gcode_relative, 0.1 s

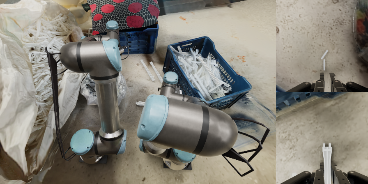R 320 -177 23, 0 -2 -100, -100 0 0, 16. L 685 190 53, 2 2 -100, -64 77 0, 14. Camera -156 -32 953, 52 3 -85, 7 -100 0

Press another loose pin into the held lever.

T1 G91 G1 X0.0 Y0.0 Z0.0 A0.0 B0.0 C0.0 S0.3
T2 G91 G1 X0.9 Y-0.2 Z-9.9 A0.0 B0.0 C0.0 S14.1
